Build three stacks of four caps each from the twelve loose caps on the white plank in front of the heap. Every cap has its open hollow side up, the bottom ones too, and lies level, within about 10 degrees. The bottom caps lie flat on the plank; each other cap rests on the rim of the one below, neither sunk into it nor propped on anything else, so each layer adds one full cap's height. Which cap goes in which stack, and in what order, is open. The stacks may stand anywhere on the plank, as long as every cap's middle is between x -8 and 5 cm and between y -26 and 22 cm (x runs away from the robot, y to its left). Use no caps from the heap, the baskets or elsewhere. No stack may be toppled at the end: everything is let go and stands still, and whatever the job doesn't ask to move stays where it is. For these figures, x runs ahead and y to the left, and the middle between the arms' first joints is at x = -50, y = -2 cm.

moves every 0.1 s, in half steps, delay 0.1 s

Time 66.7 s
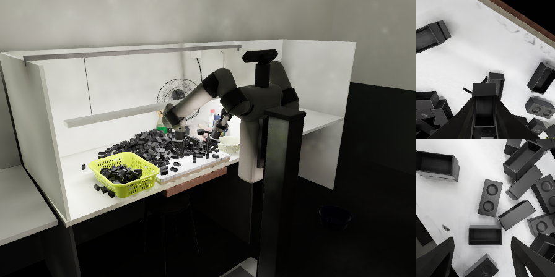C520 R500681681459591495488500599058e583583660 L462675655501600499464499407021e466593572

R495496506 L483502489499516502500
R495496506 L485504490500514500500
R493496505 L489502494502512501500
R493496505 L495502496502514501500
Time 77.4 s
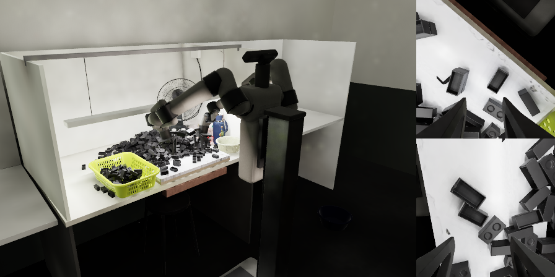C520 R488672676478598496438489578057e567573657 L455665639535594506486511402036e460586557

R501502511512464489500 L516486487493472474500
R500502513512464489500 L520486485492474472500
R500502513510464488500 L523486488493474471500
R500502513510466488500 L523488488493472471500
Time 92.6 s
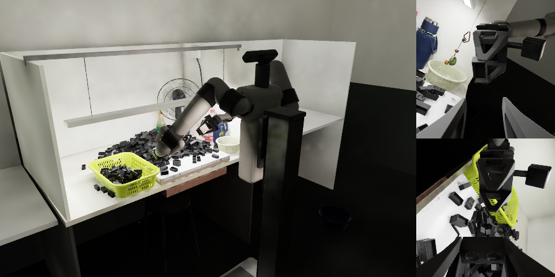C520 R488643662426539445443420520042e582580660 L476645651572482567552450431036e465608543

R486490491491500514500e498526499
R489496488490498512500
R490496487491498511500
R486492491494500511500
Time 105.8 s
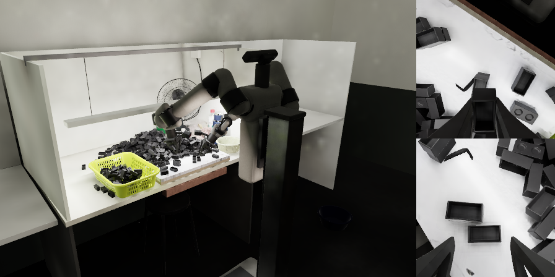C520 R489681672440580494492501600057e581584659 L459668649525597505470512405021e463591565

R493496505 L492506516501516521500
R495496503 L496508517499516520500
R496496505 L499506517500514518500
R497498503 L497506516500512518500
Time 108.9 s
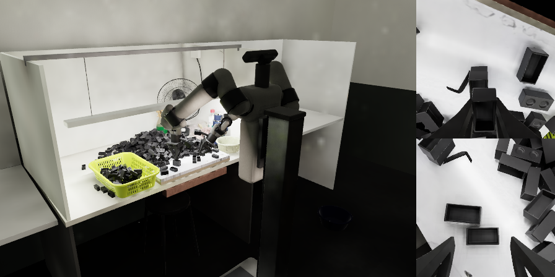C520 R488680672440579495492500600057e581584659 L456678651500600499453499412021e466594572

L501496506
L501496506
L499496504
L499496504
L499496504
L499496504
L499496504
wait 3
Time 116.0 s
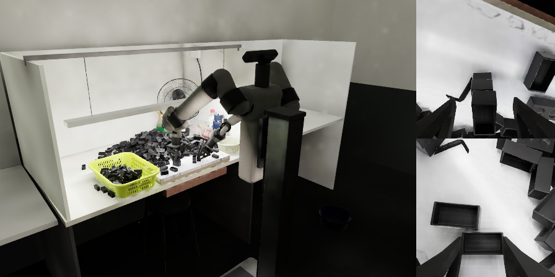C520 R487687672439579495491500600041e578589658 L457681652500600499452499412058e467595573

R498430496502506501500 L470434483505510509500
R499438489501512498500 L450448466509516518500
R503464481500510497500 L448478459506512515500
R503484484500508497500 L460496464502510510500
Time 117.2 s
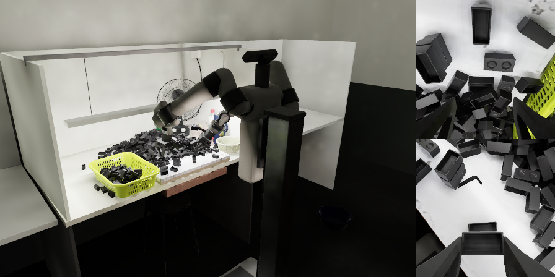C520 R484671666437578500500500600041e582582659 L442671643487599511439501421058e461588560

R506518502 L493512486502506504500
R504516501 L492512485502506504500
R504514501 L492512485500506503500
R504512501 L492510488
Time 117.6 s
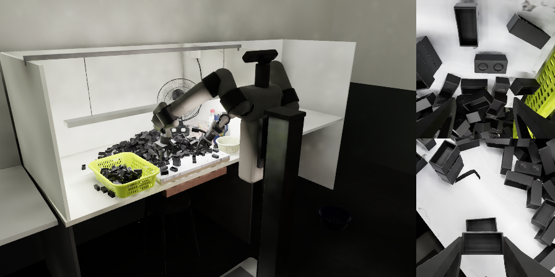C520 R485674666439579500501500600041e581583659 L440674641485598513436500423058e460588558

R501512498 L493508489500504503500
R501508498 L495508491
R501504498 L495512491
L501510496
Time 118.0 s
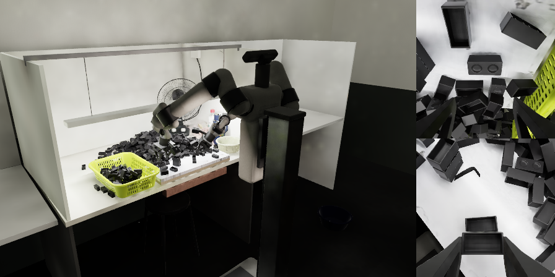C520 R485676666439579500501500600041e581584659 L439675640484598514434500425058e460589558

L503510497
L501510498
L501512498
L501510498
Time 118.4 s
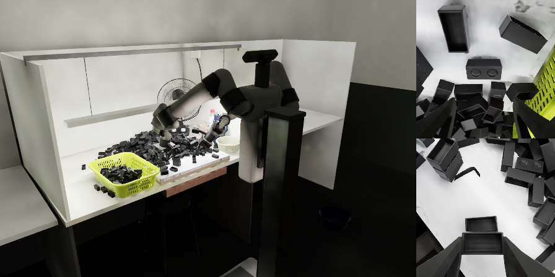C520 R485676666439579500501500600041e581584659 L439677640484598514434500425058e461590558

L501510498
L500510500
L498510499
L500510497
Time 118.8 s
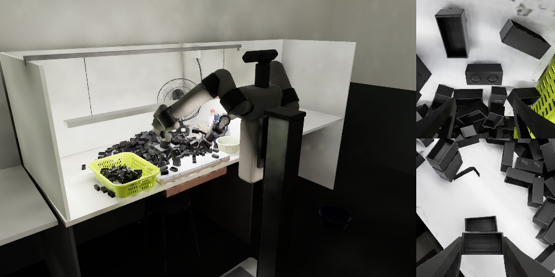C520 R485676666439579501501500600041e581584659 L439679640484598514434500425058e461591558

L500508497
hold
hold
hold
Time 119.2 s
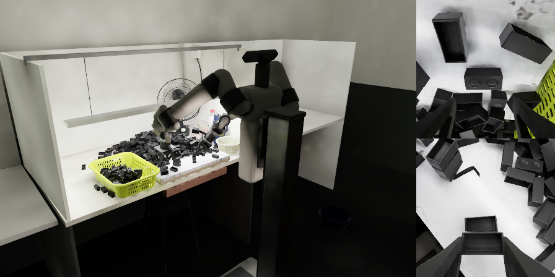C520 R485676666439579501501500600041e581584659 L439680639484598514434500425058e461591558

hold
R493504499 L500506500
R488506498500498500500 L503510500
R483506499 L506514499
R484504500 L504514498
R486502498 L504512498
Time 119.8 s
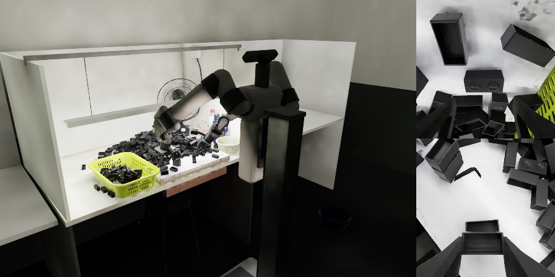C520 R483677666439579501500499600041e579585659 L439682639484598514434500425058e461592558

R484500500499498502500 L504512498
R486500501 L504510498
R492500501 L503510497
R494498501 L501510498
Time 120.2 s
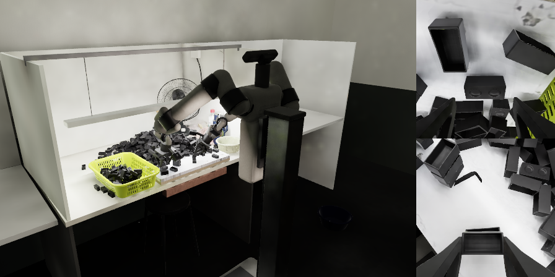C520 R481678666439579501500499600041e577586658 L440683639484598514434500425058e462593559

R496500502 L501512498
R497500503 L503512500
L501510498
R497500500 L500510500
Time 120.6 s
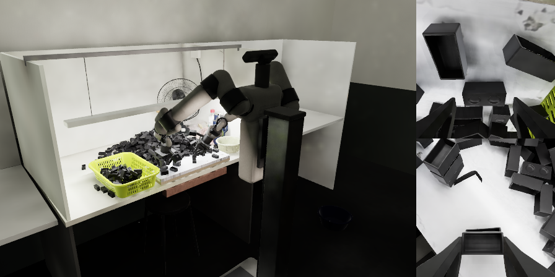C520 R481679666439579501500499600041e577587658 L440686639484598514434499425058e462594559

R496500502 L500510500
L503510500
R496500502 L502508501
R496500502 L500508500
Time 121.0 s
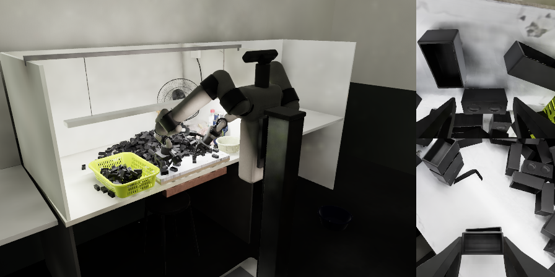C520 R481679666439579501500499600041e577587658 L440688639484598513434499425058e463595560

L500506500
hold
hold
hold
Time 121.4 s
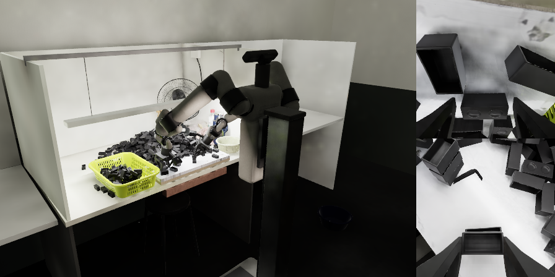C520 R481680666439579500500499600041e577587658 L440689639484598513433499425058e463596560

hold
hold
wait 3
R497500500 L500500500500500500495
R496502502 L500500500500500500495
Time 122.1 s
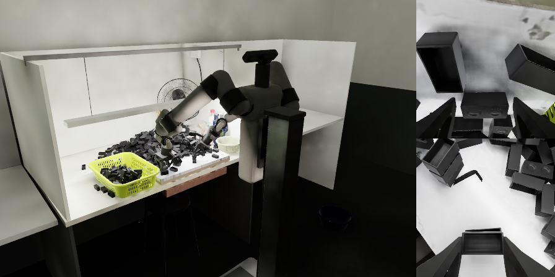C520 R481680666439579500500500600041e577587658 L440689639484598513434499425057e463596560

R496502502 L500500500500500500490
L500500500500500500490
L500500500500500500490
L500500500500500500490
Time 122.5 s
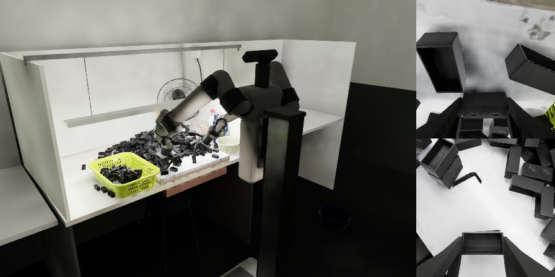C520 R480680666439579500499500600041e576588658 L440689639484598513434499425043e463596560

L500500500500500500490
L500500500500500500490
L500500500500500500495
R501502498500500500528 L498500499500500500495
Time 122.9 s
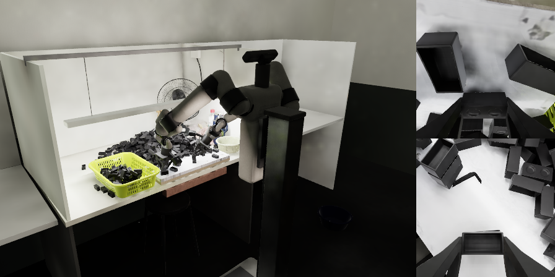C520 R480680666439579500499500600041e576588658 L440689639484598513434499425042e463596560

R501502498500500500528 L500500500500500500495
R501500498500500500518 L500500500500500500505
hold
hold
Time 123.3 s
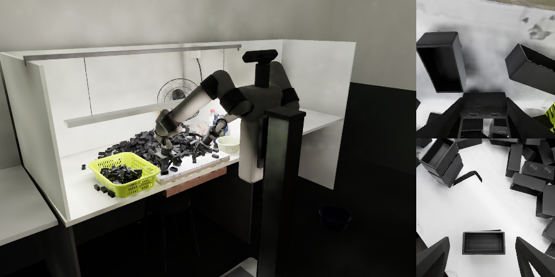C520 R480680666439579500499500600068e577587658 L440689639484598513434499425042e463596560

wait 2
R503494505 L498498496
R505492507 L495494493
R505468504 L495468493
R503442503 L494442492
R502438504490494512500 L500430497507498488500
R506454505481490523500 L510436501515498473500
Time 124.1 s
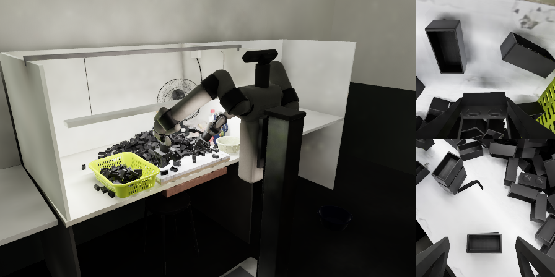C520 R480672665437577497497501600068e579584659 L440682639486598516435503424042e461593557

R519466508477488528500 L520448498517498467500
R524468509477488528500 L524450499518496468500
R523466504477488528500 L536446507521498465500
R522466502477488528500 L539448506521498465500
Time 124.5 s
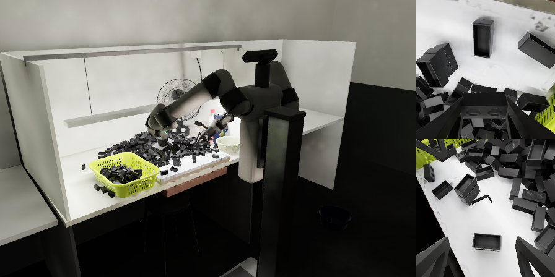C520 R483665667424562480487516598068e588582660 L444671640507596528440527424042e459588552

R523468501476486529500 L539452506520498467500
R523470504476488529500 L545456506519498464500
R525474508474490528500 L546458507519498464500
R528474507475490526500 L546458507521498465500
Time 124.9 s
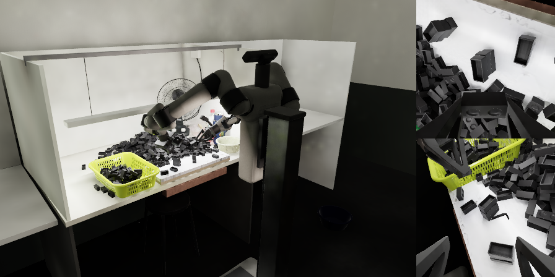C520 R486657666417540462471527592068e594584659 L451662643529586543452551429042e458588548

R526470506475490526500 L548458508521498465500
R525468505474488528500 L549460510519498464500
R522468505476488529500 L551462511519498464500
R520470501474490528500 L551460514521498465500
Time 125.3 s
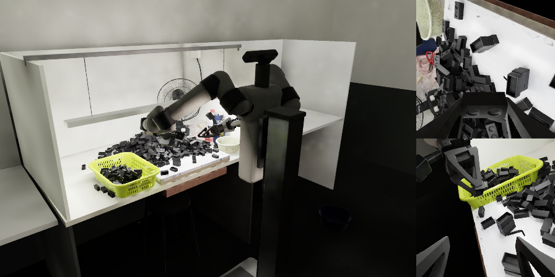C520 R491650666416515448456535583068e597589658 L460654645546569556469571437042e459590546

R508478494479492522500 L542470509516500472500e505526488
R499486492485494518500 L533478507512500479500e505524491
R489482488486494517500 L533482507511500481500
R489484491486494517500 L535480508511500481500
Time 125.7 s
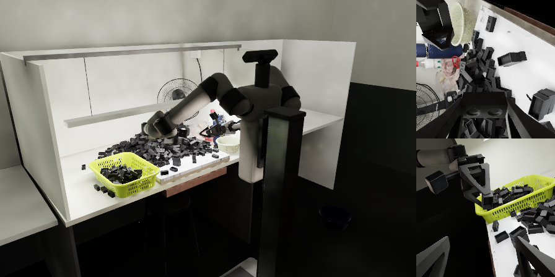C520 R493646666418496443446538575068e597595657 L466649648556554564484582445042e459594544

R488490493492498509500 L531480510511500481500
R485496493 L533478514513502482500
R484494492 L534480513513502482500
R484496492 L529482512510500482500
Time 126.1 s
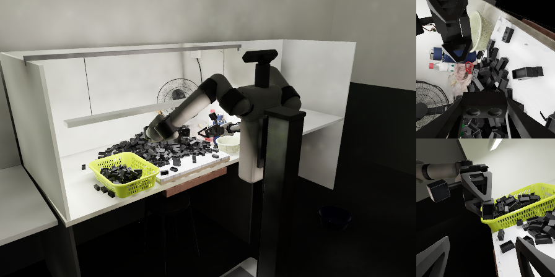C520 R491644664420490442443539572068e595597657 L471646650560542568495587451042e460597544

R486496491 L525486508507500485500
R491496492 L522486511507502488500
R495496496 L522488511509502489500
R497498497 L521488512510502488500
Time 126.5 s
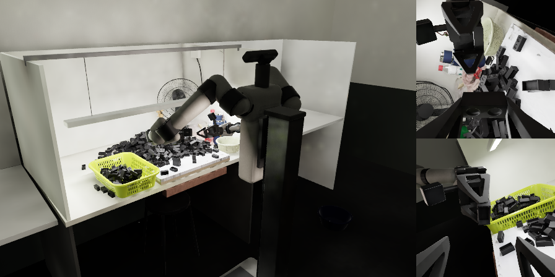C520 R490644664419489442443539572068e594598657 L475645652563533570503589455042e461600545

R497498497 L518494507506500489500
R497496497 L516498506505500491500
R497498497 L516496506505500491500
R496498499 L515494507505502491500
